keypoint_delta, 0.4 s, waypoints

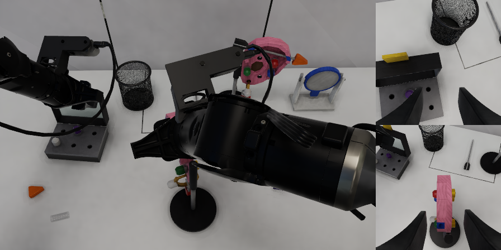R -11 384 292, -21 77 61, 95 0 32, 42. L -220 472 442, 24 85 47, 95 -12 -28, 40. Camera 623, -1 78 62, 100 1 0

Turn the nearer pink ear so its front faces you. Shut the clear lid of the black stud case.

R500500500497500499505500502 L482492537459507525444492502
